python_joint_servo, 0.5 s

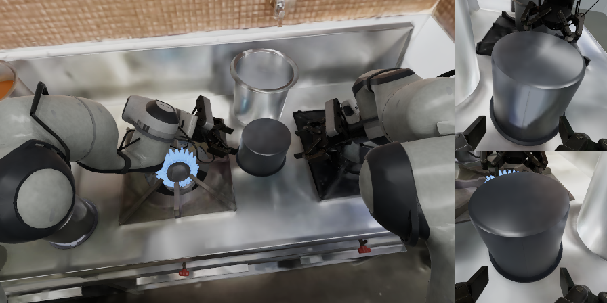R joints 18 36 -32 -113 80 109 -140, 606 -240 85, 17 76 -63, 97 -22 -1, 87. L joints 7 45 -27 -100 -59 135 116, 627 -41 89, -2 -84 -54, -98 -8 16, 88. Camera 124 10 855, 52 -3 -85, -6 -100 0
right.servo_j([0.316, 0.633, -0.564, -1.966, 1.391, 1.898, -2.451])
right.gripper.move(0.087)
left.servo_j([0.125, 0.779, -0.463, -1.748, -1.028, 2.361, 2.020])
left.gripper.move(0.088)

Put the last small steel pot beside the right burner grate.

right.servo_j([0.297, 0.464, -0.736, -1.895, 1.048, 1.779, -1.849])
right.gripper.move(0.064)
left.servo_j([0.113, 0.461, -0.465, -2.089, -1.235, 2.376, 1.102])
